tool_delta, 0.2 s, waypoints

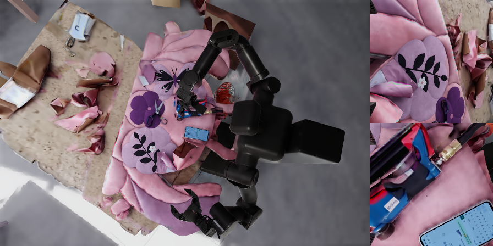R 19 1323 340, 7 100 -2, -61 3 -79, 103. L -47 1221 -177, -61 59 52, 66 1 75, 103. Camera 1536, 0 98 18, 100 0 0

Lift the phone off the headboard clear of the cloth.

R558537529503508477500
